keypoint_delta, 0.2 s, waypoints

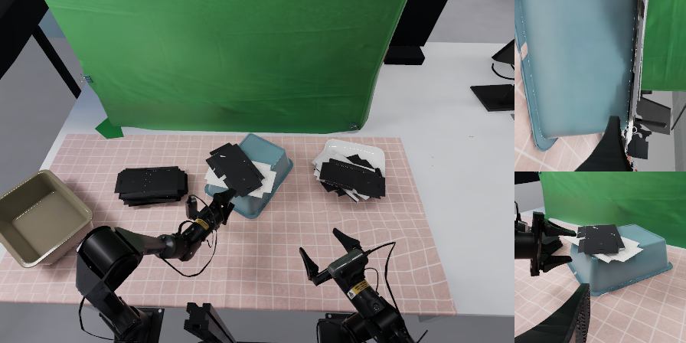R 162 721 270, -48 16 86, 87 0 49, 100. L -83 821 450, 54 25 80, 14 -97 20, 60. Camera 941, 0 83 56, 100 0 0

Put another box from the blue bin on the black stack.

R500500501500500499500500499 L518501529501492500501501501
